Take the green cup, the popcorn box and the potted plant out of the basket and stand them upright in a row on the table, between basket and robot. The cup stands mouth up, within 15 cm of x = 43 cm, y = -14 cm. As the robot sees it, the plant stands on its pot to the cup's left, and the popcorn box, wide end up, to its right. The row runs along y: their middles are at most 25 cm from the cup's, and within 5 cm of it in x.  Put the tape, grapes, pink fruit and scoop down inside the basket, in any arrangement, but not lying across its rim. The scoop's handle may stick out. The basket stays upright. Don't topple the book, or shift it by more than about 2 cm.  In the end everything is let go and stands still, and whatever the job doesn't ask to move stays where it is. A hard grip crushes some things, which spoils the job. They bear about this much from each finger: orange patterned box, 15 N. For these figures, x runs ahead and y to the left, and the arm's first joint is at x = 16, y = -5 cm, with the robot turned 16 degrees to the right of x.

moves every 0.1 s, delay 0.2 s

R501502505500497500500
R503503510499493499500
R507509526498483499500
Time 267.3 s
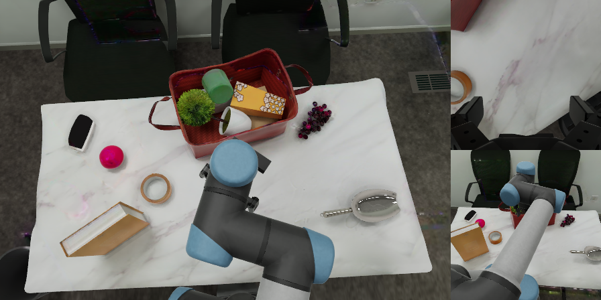C574 R502704281498600499581501442085

R511513539496474498500
R516520559495462497500
R520525574493452496500
R523530586492444495500
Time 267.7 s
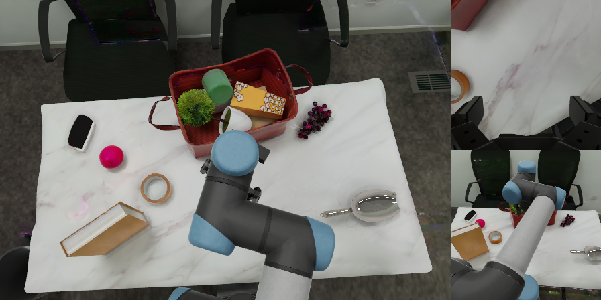C574 R503706286499600497588500452085

R525533593491440494500
R527535597491438494500
R527536598490437493500
R527536599490436493500
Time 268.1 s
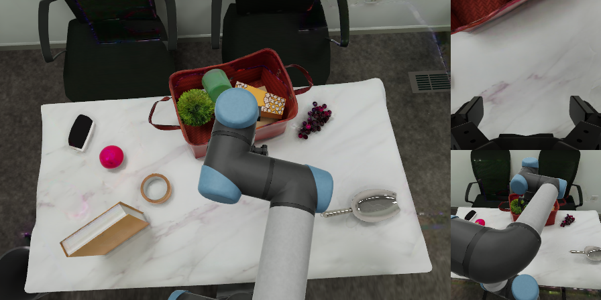C574 R509712305505600492600494494085

R527537599490435493500
R527537599490434493500
R527538599490434493500
R525535590491439493500
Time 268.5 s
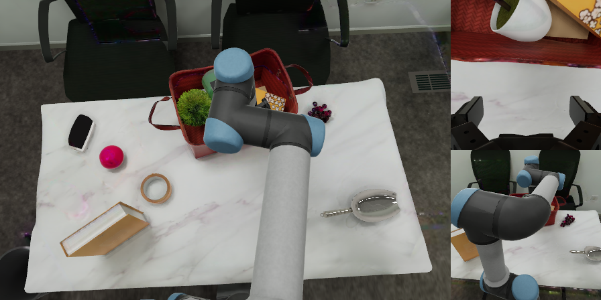C574 R516720329516598490588490546085

R523532582492444494500
R518526564493456495500
R513520548495466496500
R508514531496478498500
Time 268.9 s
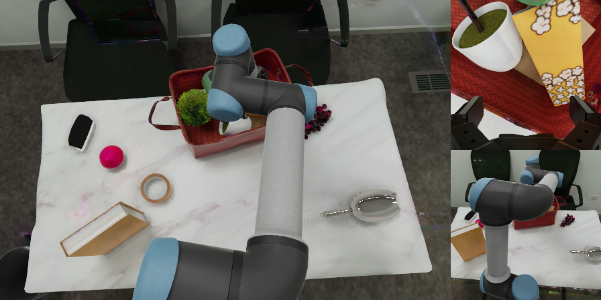C574 R522728351525597494554491584085

R505509518498487499500
R502506509498493499500
R501504504499496500500
R500503502
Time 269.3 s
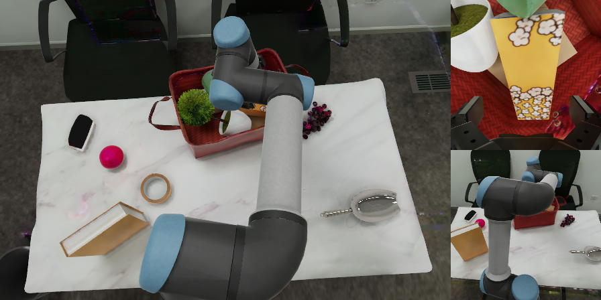C574 R525731360529596497534493594085

R500502501
R500502500
hold
hold
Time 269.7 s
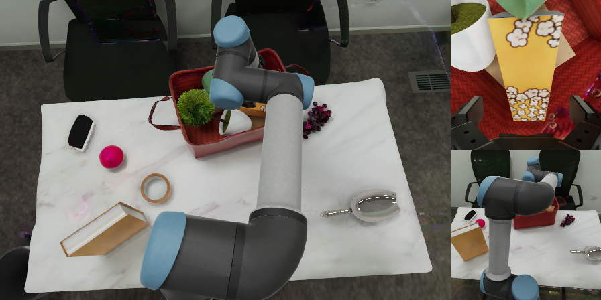C574 R525732361529596497531494595085

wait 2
R501505499501500500500
R502510499502500500500
R505522499505499500500
R508533500507498500500
R510536500507498500500
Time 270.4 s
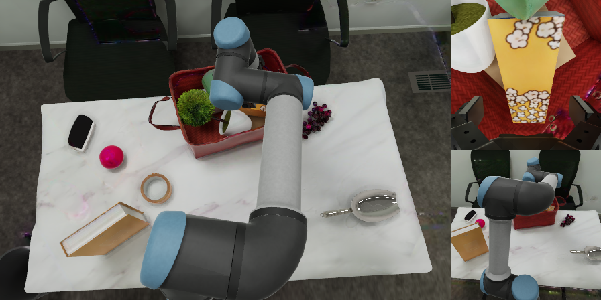C574 R525733361529596498531493595085

R510535500505498500500
R510533500503499500500
R510531500
R510530500
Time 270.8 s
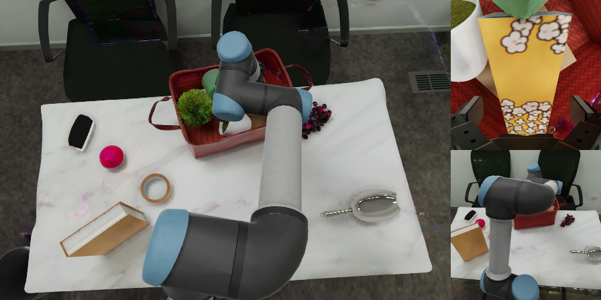C574 R527741362529596503529488595085

R510529500
R510529500
R510528500
R509526500
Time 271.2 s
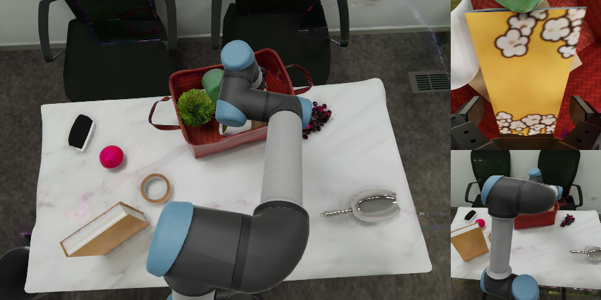C574 R529748362529596504529487595085

R508524500
R506518500500500500478
R505513500500500500478
R503508500500500500478
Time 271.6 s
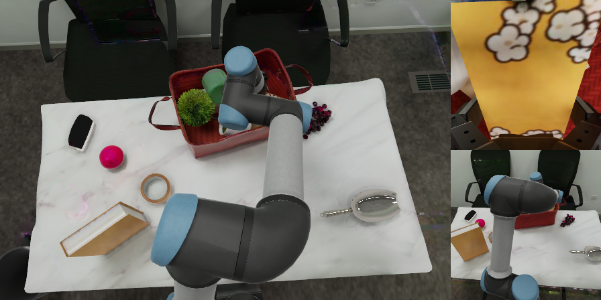C574 R531754362529596504529487595085

R503505500
R502503499500500500492
R501502499
R501501499
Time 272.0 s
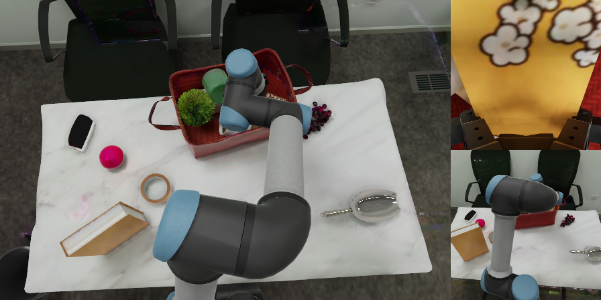C574 R532757362529596505529487595063

R501500499
R502499497500503500500
R504498495500505500500
R505495494500507500500
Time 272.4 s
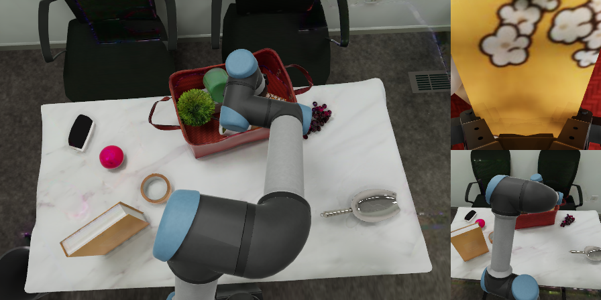C574 R532757362529596505529487595063

R506492493500508499500
R506485494500506499500
R505479495500505499500
R505473497
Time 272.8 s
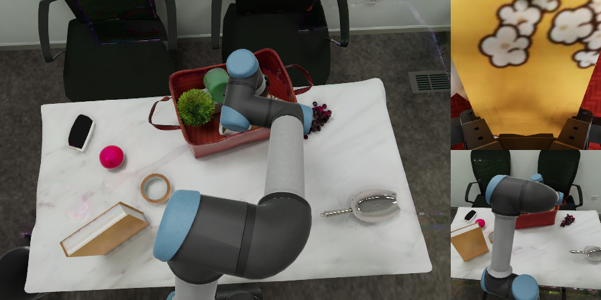C574 R532757361529596503533487594063

R504468499
R503465500
R503462500
R503452500
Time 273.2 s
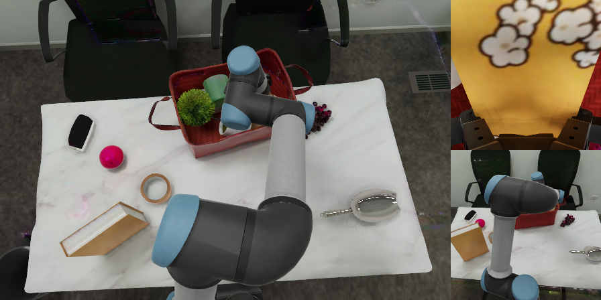C574 R533752360529596502536488593063

R504442500
R504434500
R504429500
R504438500
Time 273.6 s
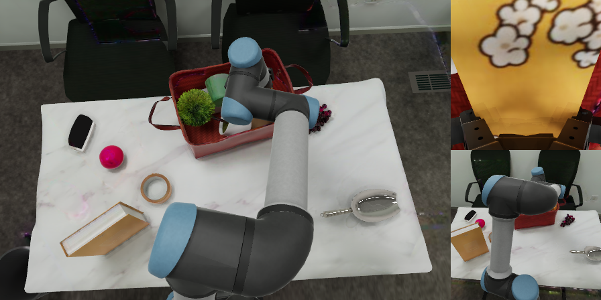C574 R533743360529596501536488592063

R503448500
R502463500
R502475500
R502484500
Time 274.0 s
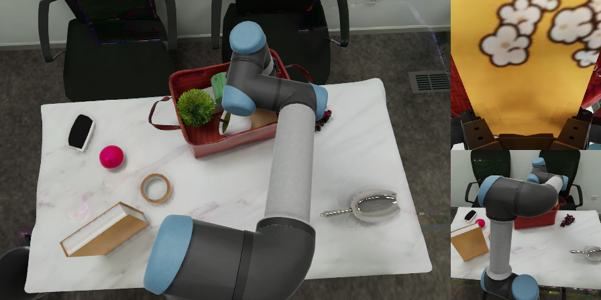C574 R534730360529596501536488592063

R501489500
R501492500
R501495500
hold
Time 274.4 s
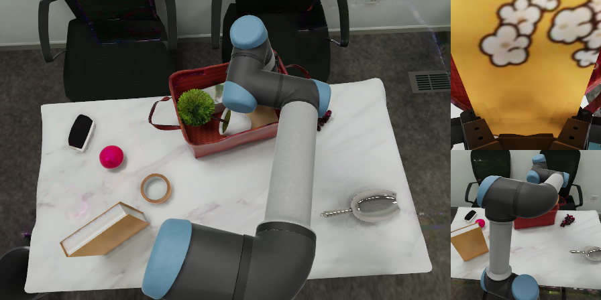C574 R534725360529596502536487592063

hold
R500502500
R500503500
R500503500
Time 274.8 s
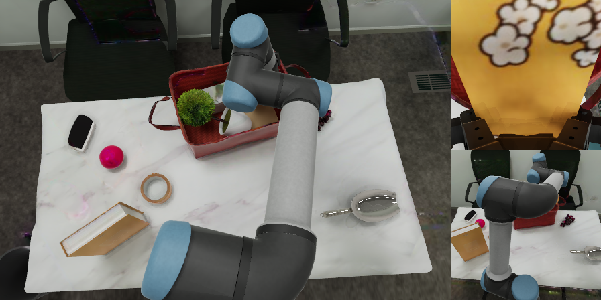C574 R535724360530595502536487592063

R500503500
R499503500
R499503499
R499502499
R499502500
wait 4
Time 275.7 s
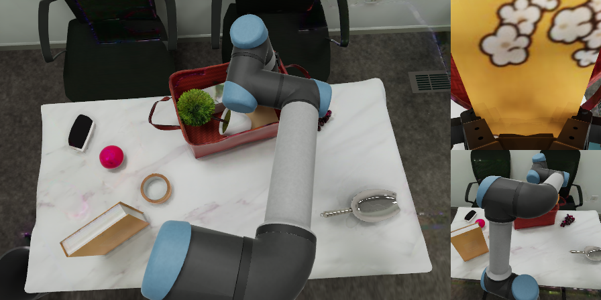C574 R535724360530595502536486592063

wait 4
R500497495498498502500
R500496491497496504500
R500490477491491509500
R500483465487486514500
R499476447481480521500
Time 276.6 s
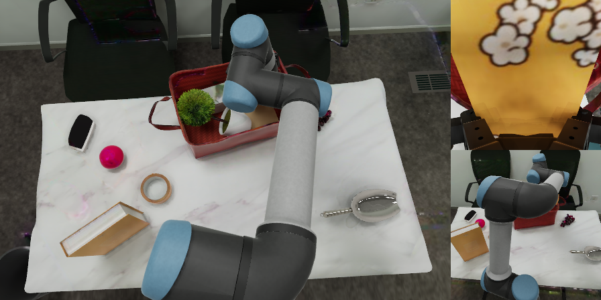C574 R534725359528596501535489593063

R499471433476475526500
R500477423474471532500
R501485417473469536500
R502502415475468540500
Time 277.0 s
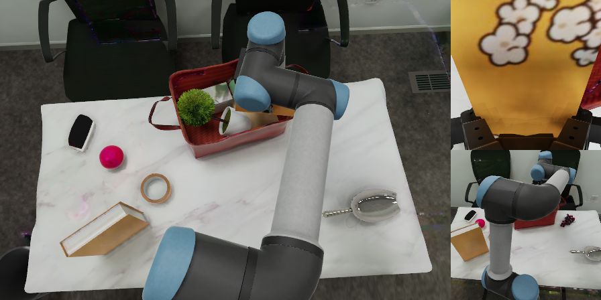C574 R534721348514598489521508598063

R504516415477469543500
R506533416479470545500
R507546417481471547500
R506554419482473549500
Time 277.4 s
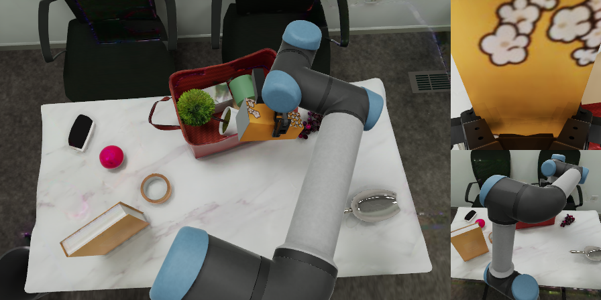C574 R534721328489594467488531594063

R506559421482474550500
R503556423483476551500
R501552425483478551500
R497542429483482551500
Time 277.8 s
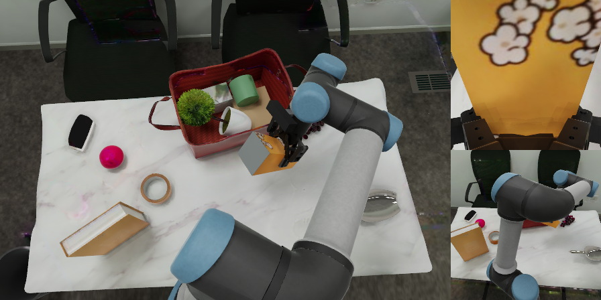C574 R536733309464577448454534582063

R494534433483484550500
R493527443485488545500
R492522451487491539500
R494521462490493531500
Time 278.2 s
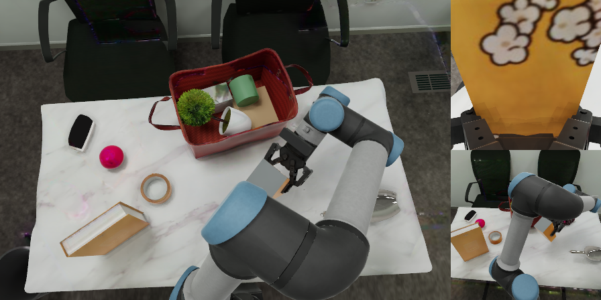C574 R535744292448550431429520568063

R495521470492495524500
R497524479495497516500
R498527486496498511500
R499527491498499506500
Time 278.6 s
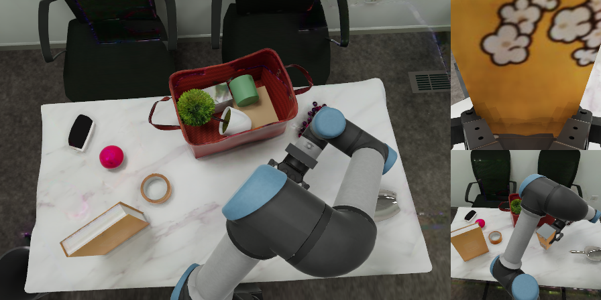C574 R533750282442527423421504561063

R500526494499499503500
R500519496
R500513497
R500508498
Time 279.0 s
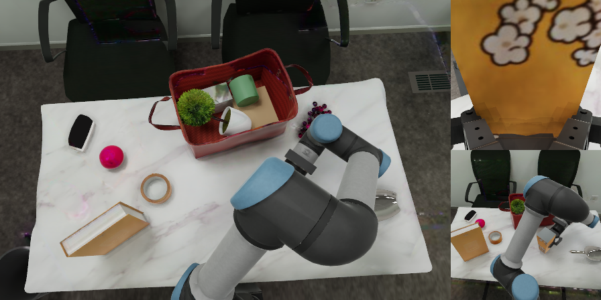C574 R533756280441522422420501560063

R500504498
R500502499
hold
hold
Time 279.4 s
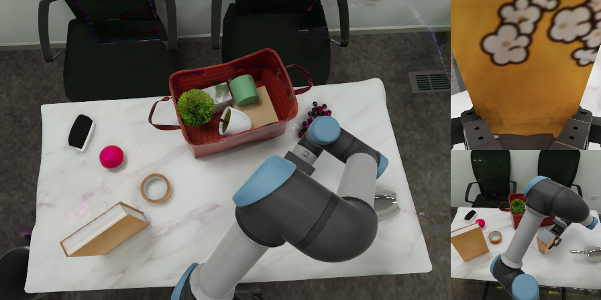C574 R533758280441522422420500560063

R501500500
R501501500
hold
R500502500
R500503500
R500503500
R500504500
R500504500
R500504500
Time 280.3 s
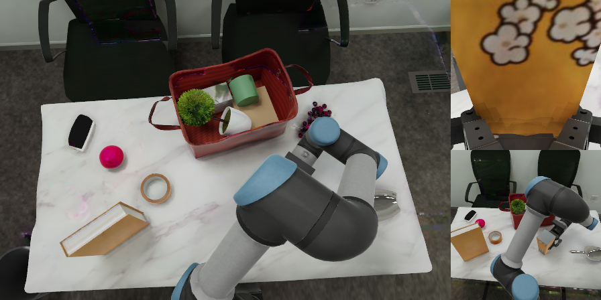C574 R533759279441522422420500560063

R500504500
R500500500
R500500500
R500499500
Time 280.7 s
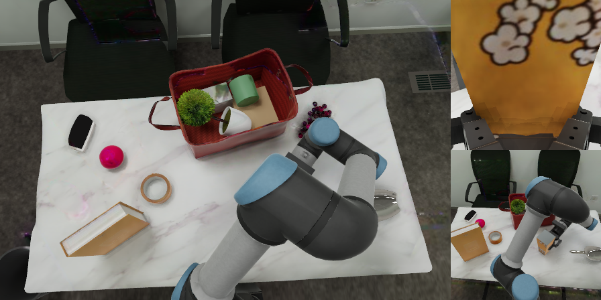C574 R533760279441522422420500560063

R501498501
R501497501
R501496501
R501496501
R501497501
R501497502
R501498502
R501498502501500500522
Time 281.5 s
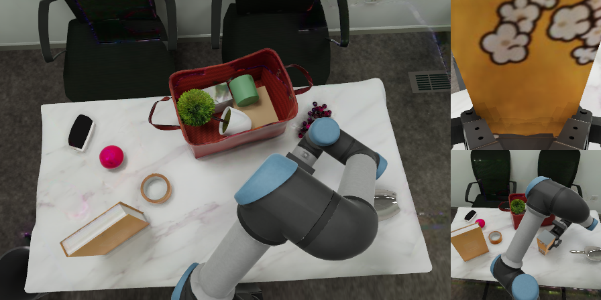C574 R533760279441521422420500560063

R501499501501500500522
R501500501500500500522
R501500501500500500522
R504498505500500499508
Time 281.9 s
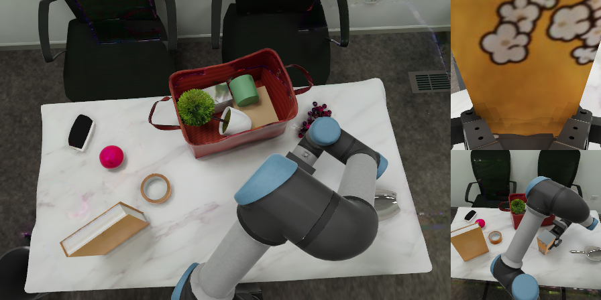C574 R533759280441521422420500560070

R506496509
R513491518501500499500
R519488526502500498500
R524485533502500498500
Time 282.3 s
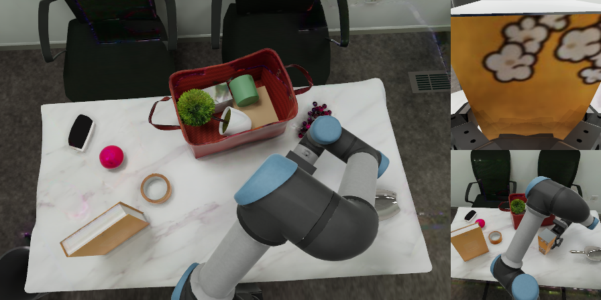C574 R534759281442522422420500560085

R526484537503500498500
R525483538499505492500
R522482539495510485500
R518481540487519474500
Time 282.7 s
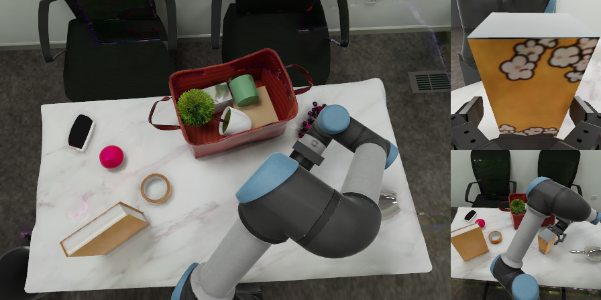C574 R540755288442525423420500560085

R515480541481526464500
R512479542476533456500
R511478544473538451500
R507477543470542449500
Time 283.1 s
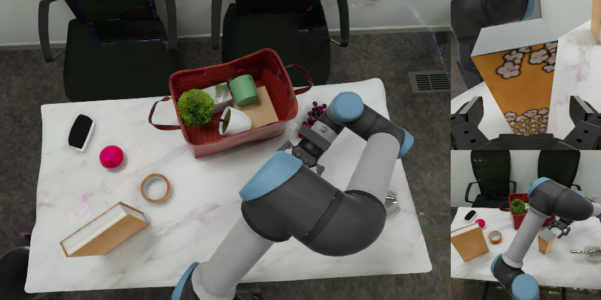C574 R545750298438531428430520569085

R503476543469545449500
R497475540468548450500
R491474537468550452500
R484474534468553455500
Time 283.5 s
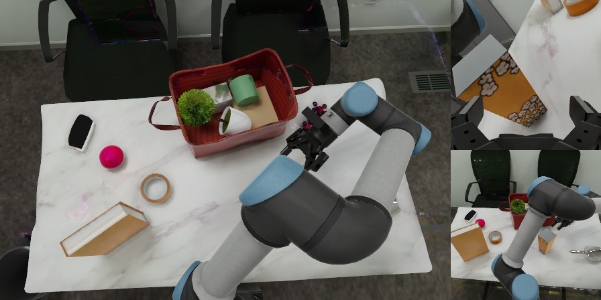C574 R546744308432543441472559576085

R479474531468555457500
R474474528469557459460
R469474526470558461460
R465474524471559463460
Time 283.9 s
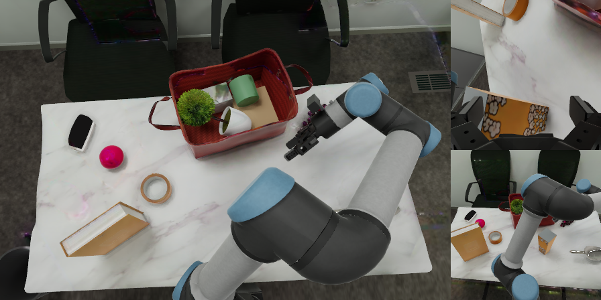C574 R544738317430558458530577556085

R462475522472560464490
R459476521473561465460
R457477521473562466472
R455479522474563467482
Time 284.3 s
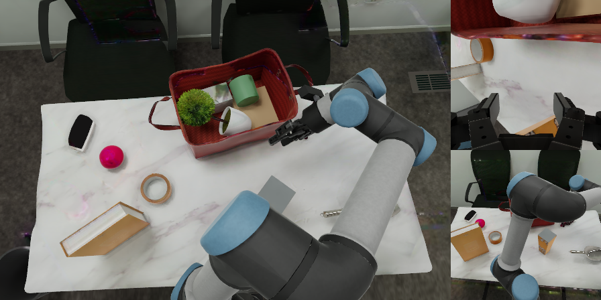C574 R537731323435572476572569512049

R453480523474565468482
R451483526476568468495
R449485528477571469500
R446488532479574469500
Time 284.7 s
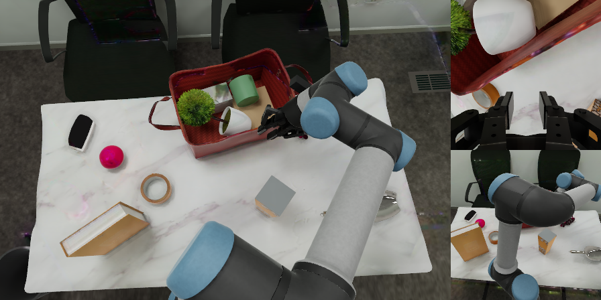C574 R527726328448584488581545462027

R442491536480578470500
R439495540483581470500
R435499544485584471500
R437501543488581472500
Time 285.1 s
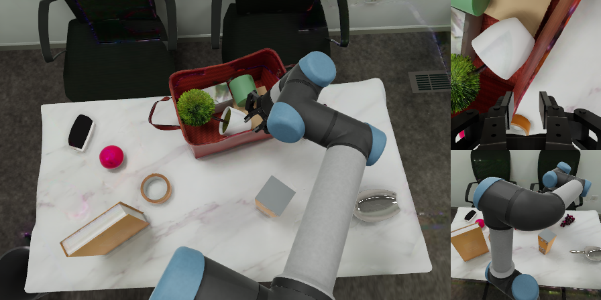C574 R518723334463593495560519422027

R438503543490578474500
R446504538492568477500
R454504532494557481500
R465505524497542486500
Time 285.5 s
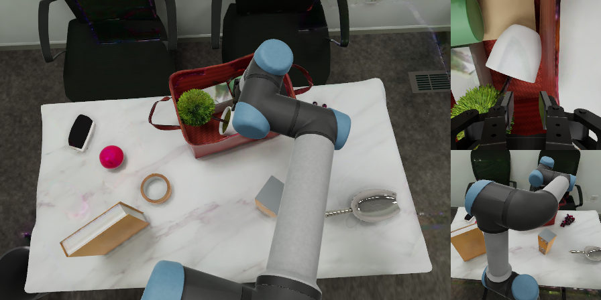C574 R507722341480598499516503401027

R477504516498527491500
R486505509499515495500
R493505505499507498500
R496505502499503499500
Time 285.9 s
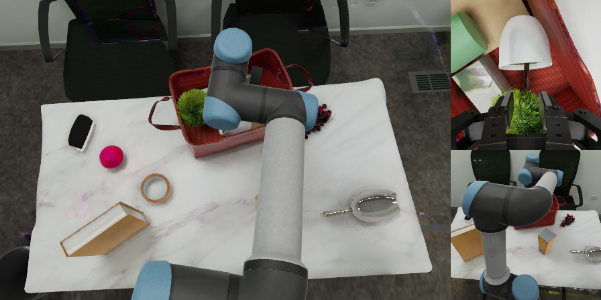C574 R499722347493600501478500402027

R497505501
R498504501
R499503500
hold
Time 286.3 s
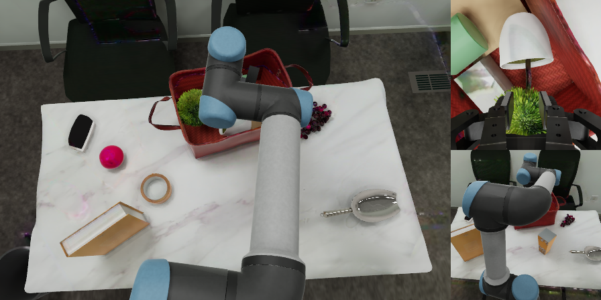C574 R497723348495600501473500404027

hold
hold
hold
hold
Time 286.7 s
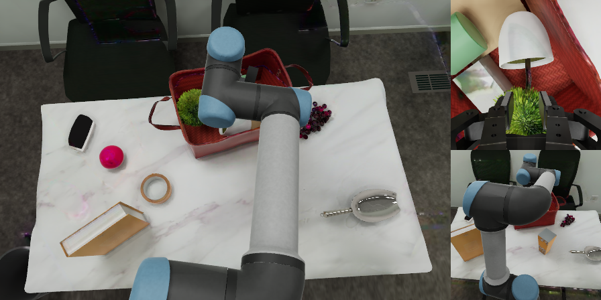C574 R497724348495600500473499404027

R500505499
R500511499
R500526499501501500500
R500539498
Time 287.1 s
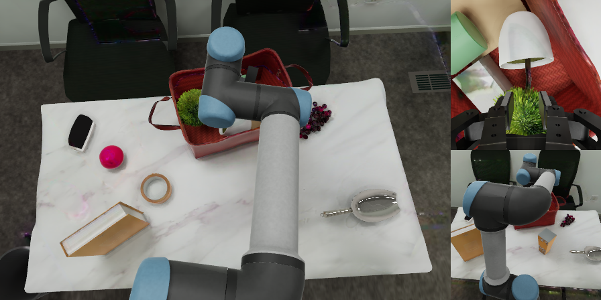C574 R497724348495600500474499403027

R499543498
R499543498
R499540499
R498537499
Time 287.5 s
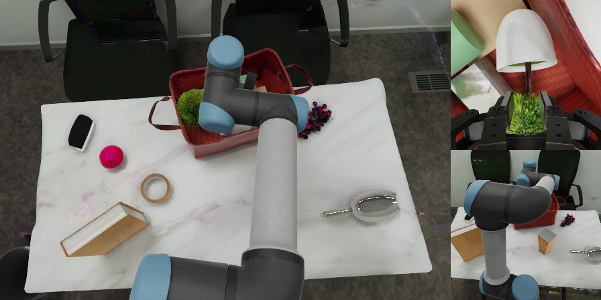C574 R497731348495600501473500404027

R498535499
R498533499
R497533499
R497532499
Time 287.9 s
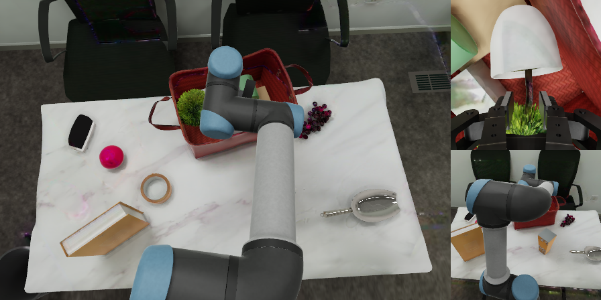C574 R497740348495600502473500404027

R497530499
R497528499
R498521499499501501473
R498515499499501501473
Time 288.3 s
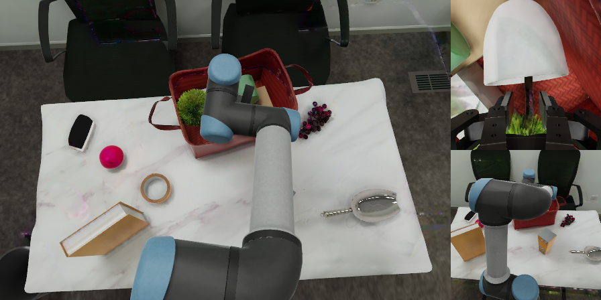C574 R497747348495600502473500404027

R498510499499501501473
R499507499
R499504499500500500487
R499503499500500500491
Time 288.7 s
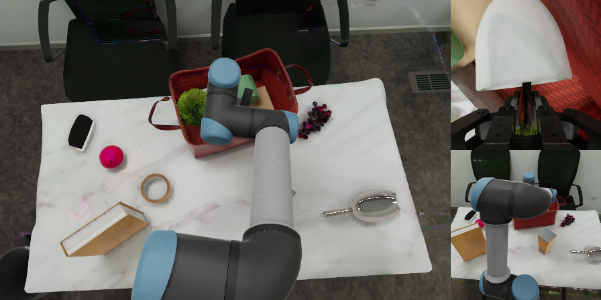C574 R496751348495600501473500404010

R500497499500500500492
R500492499499500500492
R500484499
R500475499
